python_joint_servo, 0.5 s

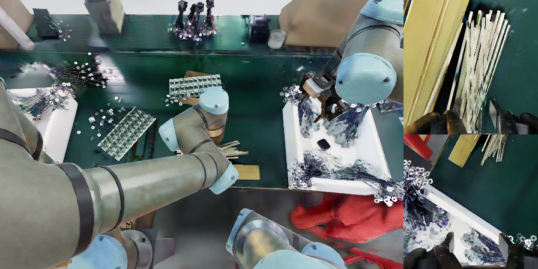R joints 64 -102 115 -104 -91 35, 412 -302 232, 0 -1 -100, 87 50 0, 64. L joints 38 -79 129 -140 -91 20, 371 -10 22, 0 0 -100, 95 32 0, 41. Camera 63 2 761, 44 3 -90, 3 -100 -2
right.servo_j([1.123, -1.775, 2.005, -1.808, -1.585, 0.615])
right.gripper.move(0.064)
left.servo_j([0.668, -1.378, 2.243, -2.442, -1.585, 0.356])
left.gripper.move(0.041)

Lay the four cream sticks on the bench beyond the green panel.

right.gripper.move(0.065)
left.servo_j([0.671, -1.385, 2.249, -2.441, -1.585, 0.359])
left.gripper.move(0.020)
